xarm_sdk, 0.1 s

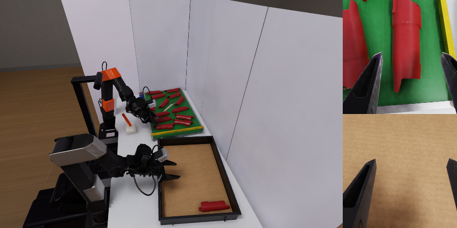R 344 -321 125, 93 -1 -38, -1 -100 0, 62. L 321 61 109, 77 -6 -63, -7 -100 1, 55. Camera 220 -787 781, 17 79 -59, 98 -22 0
right.set_servo_cartesian([343.6, -321.2, 125.2, -179.9, -67.8, -0.4])
right.set_gripper_position(568)
left.set_servo_cartesian([321.0, 60.6, 108.8, 179.1, -50.6, -3.4])
left.set_gripper_position(502)

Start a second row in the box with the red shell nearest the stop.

right.set_servo_cartesian([343.7, -321.4, 125.3, -179.9, -67.8, -0.5])
right.set_gripper_position(519)
left.set_servo_cartesian([320.0, 63.8, 85.6, 179.5, -50.4, -3.6])
left.set_gripper_position(491)
